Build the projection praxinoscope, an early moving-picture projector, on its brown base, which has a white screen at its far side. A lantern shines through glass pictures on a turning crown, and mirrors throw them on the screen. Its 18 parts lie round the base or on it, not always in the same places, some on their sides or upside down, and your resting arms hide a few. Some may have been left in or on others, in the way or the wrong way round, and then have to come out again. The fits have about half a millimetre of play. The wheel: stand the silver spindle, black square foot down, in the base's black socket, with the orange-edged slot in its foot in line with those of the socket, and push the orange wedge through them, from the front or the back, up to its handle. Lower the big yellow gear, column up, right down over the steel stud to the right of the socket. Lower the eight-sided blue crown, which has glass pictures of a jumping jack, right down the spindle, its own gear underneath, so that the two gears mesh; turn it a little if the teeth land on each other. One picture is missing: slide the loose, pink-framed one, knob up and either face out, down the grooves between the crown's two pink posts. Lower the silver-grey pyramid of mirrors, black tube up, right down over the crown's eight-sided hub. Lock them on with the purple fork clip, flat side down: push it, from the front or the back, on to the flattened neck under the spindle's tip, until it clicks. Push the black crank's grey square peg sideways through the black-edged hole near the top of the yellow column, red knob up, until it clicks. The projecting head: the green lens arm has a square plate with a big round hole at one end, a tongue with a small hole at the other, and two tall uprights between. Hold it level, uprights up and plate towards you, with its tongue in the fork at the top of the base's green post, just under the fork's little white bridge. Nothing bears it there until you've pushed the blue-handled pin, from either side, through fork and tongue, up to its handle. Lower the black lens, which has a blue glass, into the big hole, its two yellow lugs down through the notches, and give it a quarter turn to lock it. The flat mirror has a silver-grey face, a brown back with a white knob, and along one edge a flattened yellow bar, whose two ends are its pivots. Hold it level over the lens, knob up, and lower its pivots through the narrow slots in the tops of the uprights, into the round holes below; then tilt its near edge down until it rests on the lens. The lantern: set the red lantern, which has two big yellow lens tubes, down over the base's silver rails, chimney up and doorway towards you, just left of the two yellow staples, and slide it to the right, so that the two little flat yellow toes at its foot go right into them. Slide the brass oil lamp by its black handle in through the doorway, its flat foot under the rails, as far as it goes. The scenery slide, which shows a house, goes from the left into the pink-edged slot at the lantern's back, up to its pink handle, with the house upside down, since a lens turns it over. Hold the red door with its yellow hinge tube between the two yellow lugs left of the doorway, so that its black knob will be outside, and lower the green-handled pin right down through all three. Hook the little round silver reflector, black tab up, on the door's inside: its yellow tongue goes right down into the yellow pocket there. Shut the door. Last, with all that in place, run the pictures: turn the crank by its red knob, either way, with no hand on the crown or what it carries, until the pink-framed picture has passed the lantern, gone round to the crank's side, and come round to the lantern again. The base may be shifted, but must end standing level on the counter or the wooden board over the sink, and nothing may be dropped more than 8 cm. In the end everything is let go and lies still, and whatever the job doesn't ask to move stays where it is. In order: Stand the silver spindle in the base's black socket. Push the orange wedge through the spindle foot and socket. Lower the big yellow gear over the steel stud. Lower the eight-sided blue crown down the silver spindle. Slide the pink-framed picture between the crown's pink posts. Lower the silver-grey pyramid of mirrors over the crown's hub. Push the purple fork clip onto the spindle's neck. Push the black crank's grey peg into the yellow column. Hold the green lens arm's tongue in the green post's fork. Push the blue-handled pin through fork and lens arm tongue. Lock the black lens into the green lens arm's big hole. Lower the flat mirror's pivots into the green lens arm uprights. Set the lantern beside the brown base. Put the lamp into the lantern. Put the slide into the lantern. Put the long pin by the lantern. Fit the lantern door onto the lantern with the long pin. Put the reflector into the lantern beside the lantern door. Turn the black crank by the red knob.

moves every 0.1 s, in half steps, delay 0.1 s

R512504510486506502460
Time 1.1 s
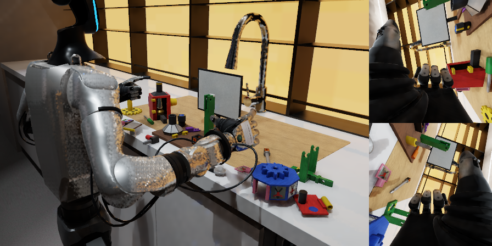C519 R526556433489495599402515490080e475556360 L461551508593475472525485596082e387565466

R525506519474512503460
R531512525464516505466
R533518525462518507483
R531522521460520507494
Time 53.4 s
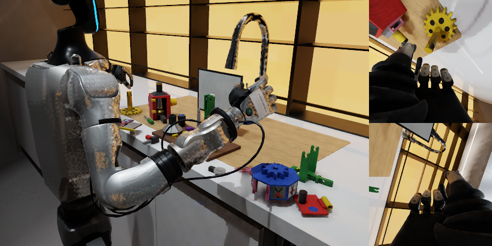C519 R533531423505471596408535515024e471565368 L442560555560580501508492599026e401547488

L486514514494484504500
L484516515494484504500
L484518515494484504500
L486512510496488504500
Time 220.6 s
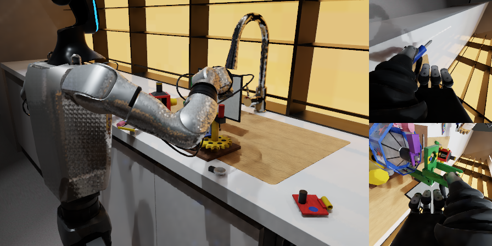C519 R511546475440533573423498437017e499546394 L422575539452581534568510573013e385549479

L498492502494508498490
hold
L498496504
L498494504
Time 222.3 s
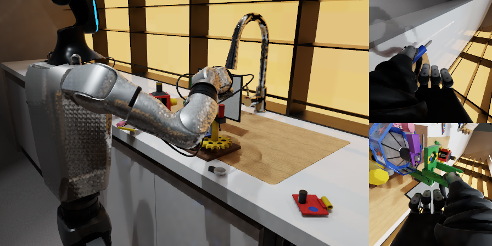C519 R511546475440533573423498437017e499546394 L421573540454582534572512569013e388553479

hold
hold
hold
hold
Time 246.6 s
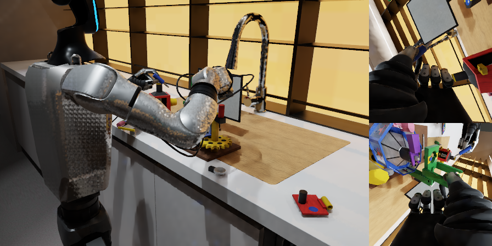C519 R511546475440533573423498437017e499546394 L473545512595485473519462591013e399566473

L543498470461520483490
L543498470461522483490
L543498470461522485490
L543500470459522485490
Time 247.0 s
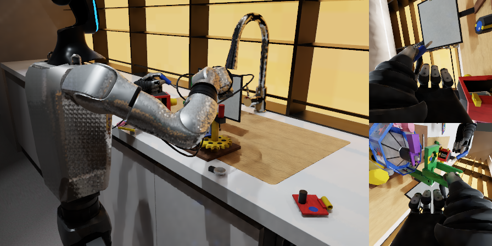C519 R511546475440533573423498437017e499546394 L479546510591469472524483596013e404569471

L543502470460522487490
L543500468462522487490
L543502468462524489490
L543504468462524489490
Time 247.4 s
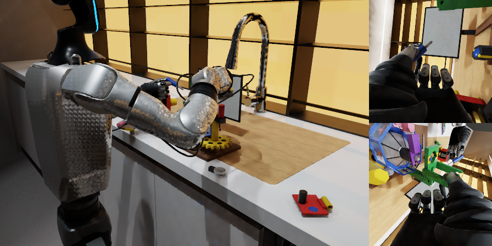C519 R511546475440533573423498437017e499546394 L485548508586456474531506595013e409571469

L543504468460524489490
L543504468462526489490
L543504470462526491490
L541506471462526491490
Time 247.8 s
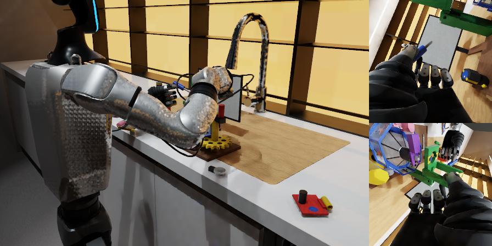C519 R511546475440533573423498437017e499546394 L491551506580444479543529585013e414572468

L541508469462526491490
L541508469462526491490
L539506469466526491490
L533500473476522493490
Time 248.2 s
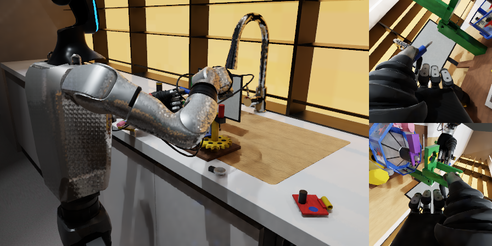C519 R511546475440533573423498437017e499546394 L496555504577438484551545573013e418572467

L529496473486518492490
L527502473492514496490
L525506473492512498490
L525508475494510500490
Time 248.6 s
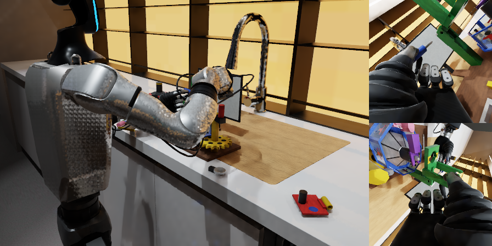C519 R511546475440533573423498437017e499546394 L499555503573434485558550565013e421571467

L525510475494510500490
L525512475494510500490
L519510477496508500490
L513504480498508500491
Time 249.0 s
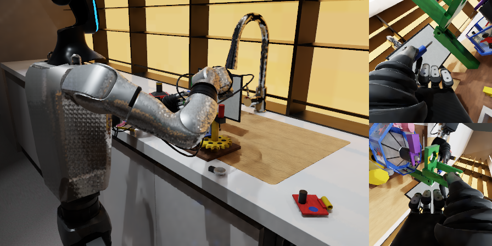C519 R511546475440533573423498437017e499546394 L501557502573433487560552561013e423571467

L511494480502506500490
L513486478502508498490
L513482478504508496490
L513482478504508494490
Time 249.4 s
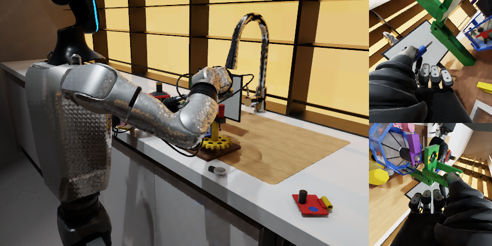C519 R511546475440533573423498437017e499546394 L501559502574434488558555560013e423571466

L509484482504506496490
L506486490
L504490494
hold
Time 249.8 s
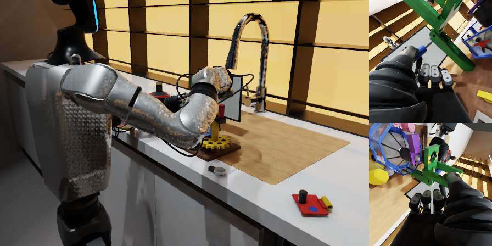C519 R511546475440533573423498437017e499546394 L503557500573433485561553559013e423571466

hold
hold
R500502500500500502490
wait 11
L502500496496506498490
L504500492492512496490
L502500494492510496490
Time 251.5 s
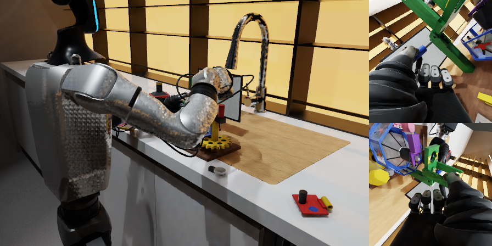C519 R511546475440533573422498437017e499546394 L503557499572433484562553557013e423571467

L500502500496504500490
hold
hold
hold
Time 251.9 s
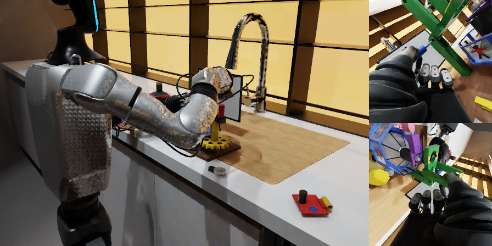C519 R511546475440533573422498437017e499546394 L503557498571432483565554554013e424570467

L500502500
hold
L502500498
hold
L504502498
L504500496
L504500496
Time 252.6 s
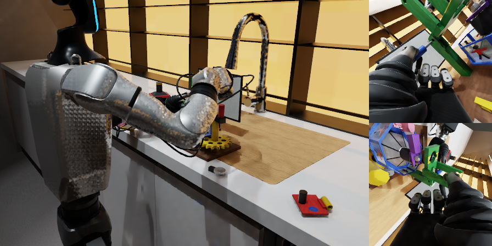C519 R511546475440533573423498437017e499546394 L504557498571432483565554554013e424570467

L504502496
L504502496
L504500494
L504500494
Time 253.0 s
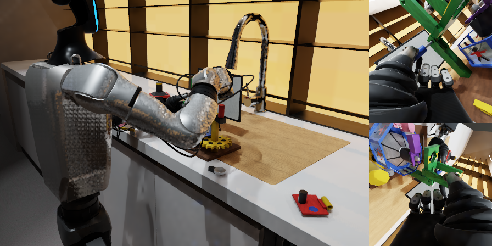C519 R511546475440533573423498437017e499546394 L504557498571431484565554553013e424570467

L506500492
L508500490
L510500488
L512500488
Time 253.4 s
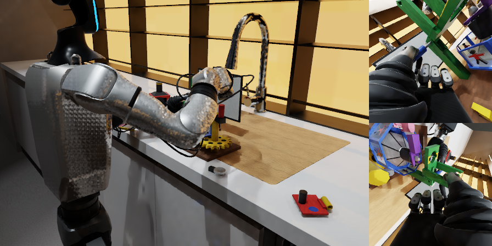C519 R511546475440533573423498437017e499546394 L505557496571431484565554553013e425571466

L512500488
L512500488
L514500486
L500500500
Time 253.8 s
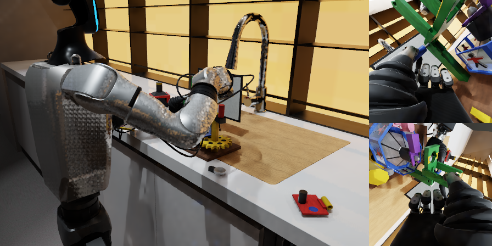C519 R511546475440533573422498437017e499546394 L507557495571432484564554554013e425571465

L500500500
hold
hold
hold
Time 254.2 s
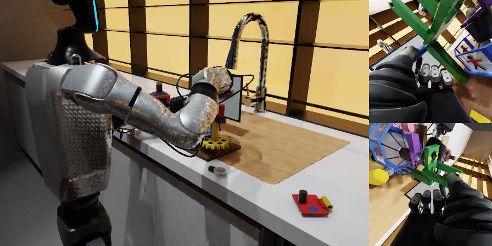C519 R511546475440533573422498437017e499546394 L507557494571432483565554554013e426571465

hold
R498502500502500498490
R498502498506502494490
R498502498506502496490
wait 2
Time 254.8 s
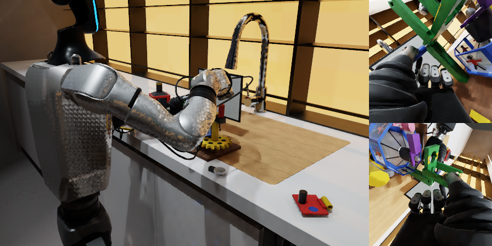C519 R511546475441532574422500437017e499547393 L507557494571432483564554554013e426571465

hold
R500498500500500496490
R500496502
R500498500
R500498500
